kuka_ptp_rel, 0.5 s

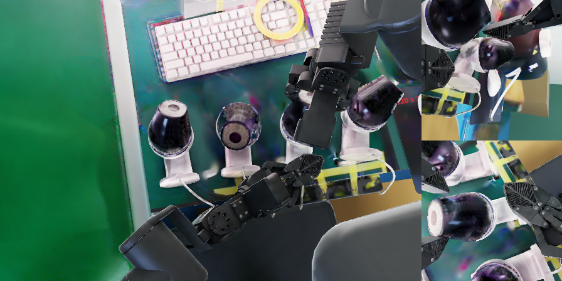R joints 69 -150 -46 -124 -12 23 55, 323 -99 112, -5 -10 -99, 46 88 -11, 62. L joints 14 40 -48 -125 4 14 -14, 211 -91 84, 33 -87 -36, -94 -35 0, 0. Camera 153 116 832, 17 -3 -98, -16 -99 0

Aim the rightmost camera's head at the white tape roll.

R: PTP_REL {A1 6.86, A2 2.02, A3 -10.83, A4 -5.13, A5 -19.08, A6 31.85, A7 -7.01}
R: GRIP(50.1)
L: PTP_REL {A1 0.05, A2 0.04, A3 0.02, A4 0.13, A5 -0.03, A6 -0.45, A7 0.02}
